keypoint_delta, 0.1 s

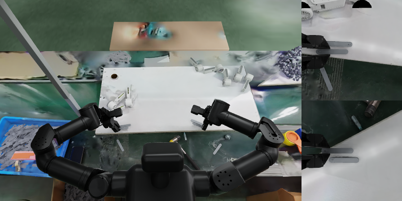R 360 1188 501, 0 100 0, 42 0 91, 15. L -233 1184 492, 26 97 5, 18 0 -98, 15. Camera 1222, -1 86 52, 100 1 0

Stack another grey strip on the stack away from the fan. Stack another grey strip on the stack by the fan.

R499500516506501513494501486 L506501514497501514502501484
